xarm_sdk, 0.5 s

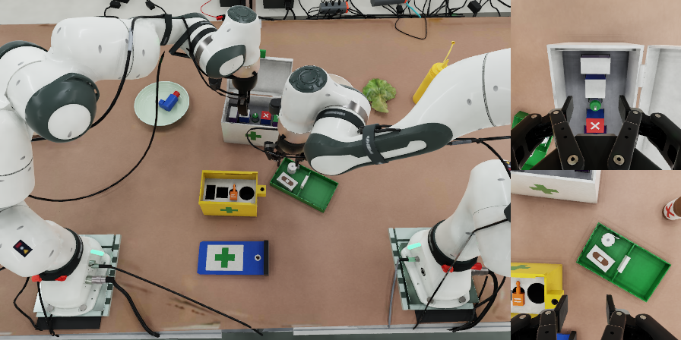R 216 -91 201, 2 3 -100, -3 -100 -3, 48. L 454 24 143, 0 0 -100, 99 -14 -1, 64. Camera -231 7 1070, 44 -1 -90, -3 -100 0
right.set_servo_cartesian([215.8, -91.2, 201.0, -178.2, -1.1, -2.0])
right.set_gripper_position(460)
left.set_servo_cartesian([454.2, 23.6, 143.5, -179.7, -0.2, 82.0])
left.set_gripper_position(612)

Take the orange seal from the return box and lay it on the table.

right.set_servo_cartesian([191.9, -17.8, 196.2, -179.9, 0.2, -2.5])
right.set_gripper_position(461)
left.set_servo_cartesian([454.2, 23.7, 143.4, -179.8, -0.2, 82.0])
left.set_gripper_position(616)
